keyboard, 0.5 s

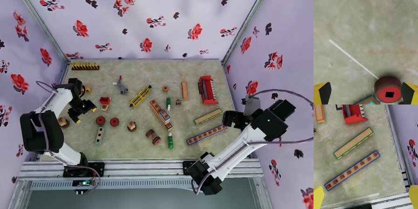R 360 632 279, 9 85 52, 99 0 -17, 93. L -378 846 394, 0 100 -2, 69 1 72, 78. Camera 912, 2 88 48, 100 -2 0

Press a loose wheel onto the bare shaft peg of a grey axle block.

L> d36 f3 s5 e2 x1
